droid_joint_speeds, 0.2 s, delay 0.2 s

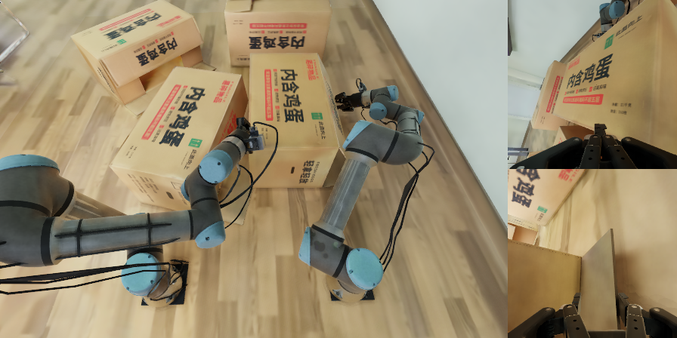R joints 60 -26 48 -110 -35 -198, 906 -463 59, 40 72 -57, -2 -62 -79, 51. L joints 15 -105 126 -158 -43 -144, 434 -8 393, 84 -30 -46, -52 -18 -83, 0. Camera -182 -19 1060, 56 1 -83, -2 -100 -2

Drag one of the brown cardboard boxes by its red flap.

[0.01, -0.04, 0.01, 0.02, 0.00, 0.02, 1.00, 0.00, 0.00, 0.00, 0.00, 0.00, 0.00, 1.00]
